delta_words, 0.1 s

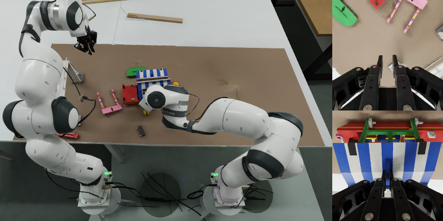R -46 910 605, -7 75 65, -99 1 -12, 9. L -377 785 749, 0 100 0, -55 0 -84, 20. Camera 1126, 2 89 46, 100 -2 0

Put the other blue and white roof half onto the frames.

R left 6 down 16 away 2 tipleft 1 close 8 L right 0 tipaway 0 close 1
